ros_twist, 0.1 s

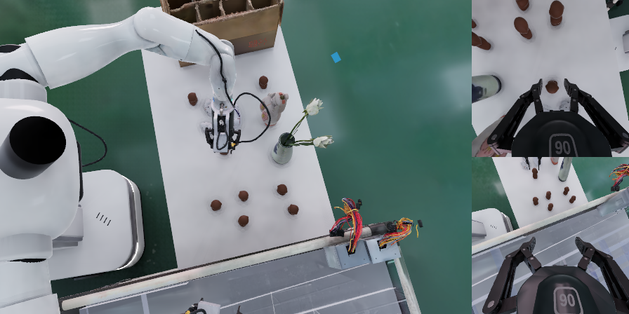R 342 -353 339, 27 44 -85, 94 -32 13, 95. L 409 129 85, -8 -33 -94, -98 22 1, 55. Camera 404 -215 1333, 4 24 -97, 99 -15 0

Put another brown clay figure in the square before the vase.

right_twist: {linear: {x: 0.000, y: 0.000, z: 0.000}, angular: {x: 0.00, y: 0.00, z: 0.00}}
right_gripper: {position: 0.094}
left_twist: {linear: {x: -0.035, y: -0.134, z: 0.008}, angular: {x: -0.28, y: 0.03, z: 0.01}}
left_gripper: {position: 0.055}
